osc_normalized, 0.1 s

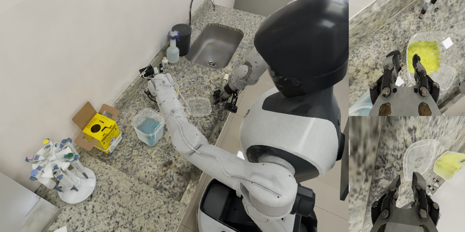R 318 -289 41, 49 31 -82, 70 43 58, 30. L 611 -150 122, 44 -44 -78, -60 -79 11, 31. Camera 144 532 996, 27 -53 -80, -89 -46 0

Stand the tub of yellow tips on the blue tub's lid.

[0.000, 0.000, 0.000, 0.000, 0.000, 0.000, 0.50, -0.002, 0.001, 0.002, 0.000, 0.000, 0.000, 0.50]
